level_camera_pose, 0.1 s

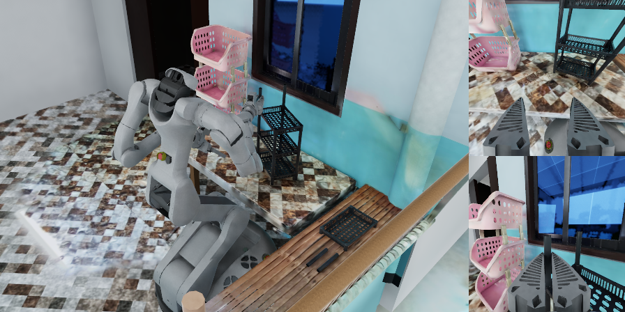R 142 1026 2078, 31 5 95, 95 -1 -31, 16. L -100 1280 1912, 50 70 50, 71 0 -71, 119. Base. Camera 1469, 0 56 83, 100 0 0
R536757770531505595595499469016 L475820728550570550571500429119 B500500500

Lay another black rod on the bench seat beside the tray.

R536757770531505595595500469000
